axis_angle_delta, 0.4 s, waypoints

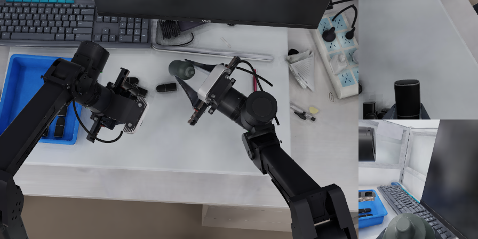R 431 -7 198, 49 87 10, 84 -50 21, 38. L 352 112 95, -1 -51 -86, -91 35 -20, 20. Camera -1 -39 1110, 33 3 -94, 10 -99 0

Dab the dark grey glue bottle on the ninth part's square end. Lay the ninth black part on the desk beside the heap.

right position: -1.2 2.1 2.6; rotation: -0.21 -0.97 0.08 27.4; gripper: 2.5
left position: 1.2 -2.5 1.5; rotation: -0.80 0.07 0.60 21.4; gripper: 0.8
